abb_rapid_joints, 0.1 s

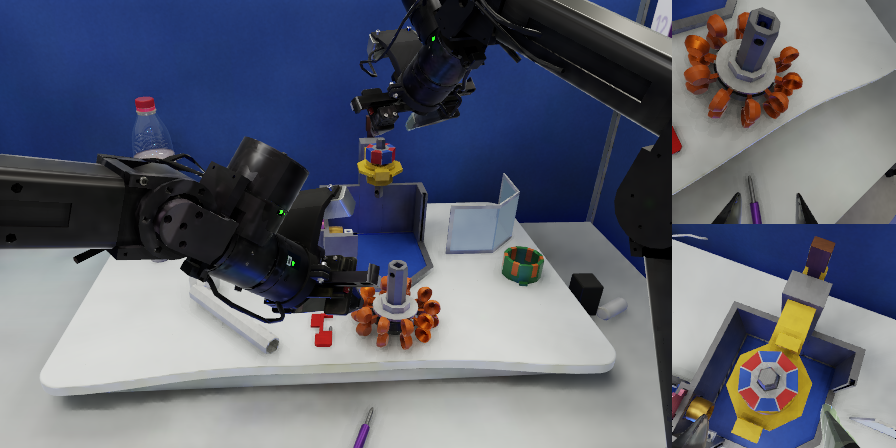R joints 25 112 128 -59 4 2, 479 -97 238, 66 25 -71, 35 -94 0, 55. L joints -49 79 58 -21 1 -24, 246 -12 120, 42 -61 -68, -54 -76 35, 28. Camera -209 29 465, 88 -6 -48, -7 -100 0
T_ROB_R: MoveAbsJ [24.7,111.5,127.5,-59.1,3.6,1.9], vmax, fine, tool0;
T_ROB_R: g_MoveTo 54.9;
T_ROB_L: MoveAbsJ [-49.2,78.9,58.2,-21.2,1.0,-24.0], vmax, fine, tool0;
T_ROB_L: g_MoveTo 28.4;

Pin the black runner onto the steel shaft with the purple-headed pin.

T_ROB_R: g_MoveTo 55.8;
T_ROB_L: MoveAbsJ [-55.1,78.5,56.2,-24.3,-7.0,-28.9], vmax, fine, tool0;
T_ROB_L: g_MoveTo 28.6;
